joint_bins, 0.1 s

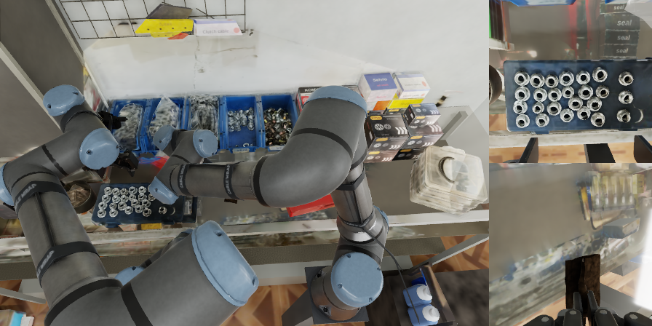R joints -28 -117 -98 -86 83 77, 362 53 38, -13 -51 -85, -20 -83 53, 9. L joints -53 -66 -124 -80 90 39, 330 361 218, 0 0 -100, -3 -100 0, 87. Camera -133 5 964, 54 -3 -84, -6 -100 -1

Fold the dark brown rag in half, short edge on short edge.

128 128 128 128 128 128 1 128 128 128 128 128 128 254
